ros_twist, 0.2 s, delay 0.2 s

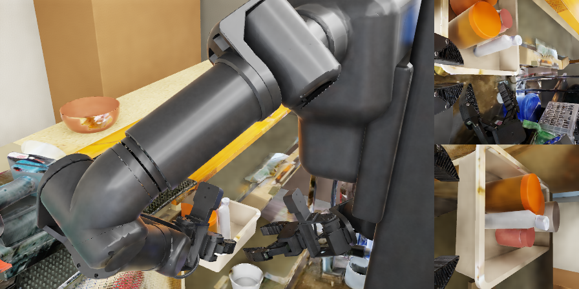R 198 -114 45, 88 0 -47, 0 -100 0, 98. L 212 14 129, 5 -81 -58, -100 -3 -6, 25. Camera -201 722 804, 47 -76 -45, -85 -52 0

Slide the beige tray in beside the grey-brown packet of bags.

right_twist: {linear: {x: 0.012, y: 0.006, z: -0.003}, angular: {x: 0.00, y: 0.00, z: 0.00}}
right_gripper: {position: 0.098}
left_twist: {linear: {x: -0.009, y: 0.014, z: 0.011}, angular: {x: 0.00, y: 0.00, z: 0.00}}
left_gripper: {position: 0.025}
